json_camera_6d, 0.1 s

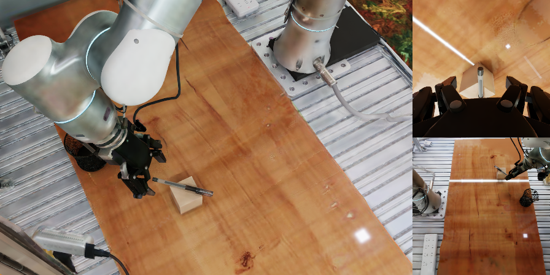R -113 94 974, 39 51 76, 25 -86 45, 75. Camera 995, 2 -46 -89
{"arm": {"position": [-0.113, 0.094, 0.974], "rotation": [-0.884, -0.015, 0.466, 0.251, -0.859, 0.447], "gripper": 0.075}}

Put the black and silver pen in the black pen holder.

{"arm": {"position": [-0.111, 0.096, 0.978], "rotation": [-0.884, -0.015, 0.468, 0.250, -0.860, 0.445], "gripper": 0.055}}
